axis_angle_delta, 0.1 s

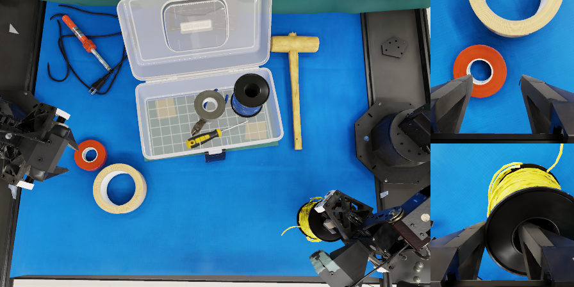R -205 -260 141, -8 7 -99, 70 71 -1, 25. L -71 280 124, -14 -38 -91, -93 36 0, 40. Camera -168 10 793, 20 -4 -98, 2 -100 5

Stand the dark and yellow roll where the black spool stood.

right position: 0.0 0.3 -2.4; rotation: 0.17 -0.45 -0.87 0.7; gripper: 0.0
left position: 0.0 0.0 0.0; rotation: 0.46 -0.50 -0.73 0.1; gripper: 4.1
